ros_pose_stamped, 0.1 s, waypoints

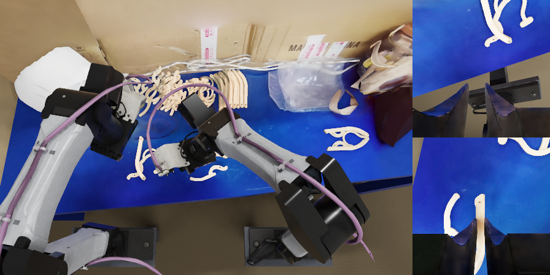R 213 23 48, -23 48 -85, 89 45 2, 8. L 214 206 142, 7 1 -100, -39 -92 -4, 19. Camera 56 -13 811, 28 0 -96, 0 -100 0
right_pose: {position: {x: 0.2133, y: 0.0230, z: 0.0484}, orientation: {x: -0.502, y: -0.819, z: -0.153, w: 0.231}}
right_gripper: {position: 0.0081}
left_pose: {position: {x: 0.2141, y: 0.2060, z: 0.1417}, orientation: {x: -0.979, y: 0.198, z: -0.033, w: 0.013}}
left_gripper: {position: 0.0192}

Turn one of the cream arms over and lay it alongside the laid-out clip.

right_pose: {position: {x: 0.2053, y: 0.0170, z: 0.0204}, orientation: {x: -0.503, y: -0.820, z: -0.135, w: 0.237}}
right_gripper: {position: 0.0000}
left_pose: {position: {x: 0.2081, y: 0.2120, z: 0.1337}, orientation: {x: -0.981, y: 0.194, z: -0.016, w: 0.019}}
left_gripper: {position: 0.0187}
